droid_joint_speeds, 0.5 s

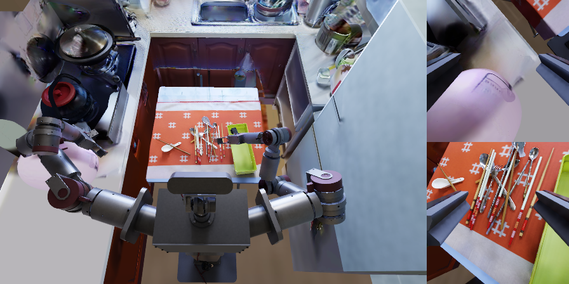R joints 135 -106 -76 -105 7 114 -3, 416 -80 150, 42 50 -76, 42 -85 -33, 72. L joints -9 29 -52 -124 -117 130 -44, 299 484 275, 27 2 -96, -66 -72 -20, 82. Camera -200 -30 1222, 49 0 -87, 1 -100 1

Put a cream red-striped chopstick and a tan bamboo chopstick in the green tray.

[0.37, -0.17, -0.70, 0.65, -0.69, 0.25, 0.87, 0.57, 0.00, 0.00, 0.00, 0.00, 0.00, 0.00, 0.00, 0.00]
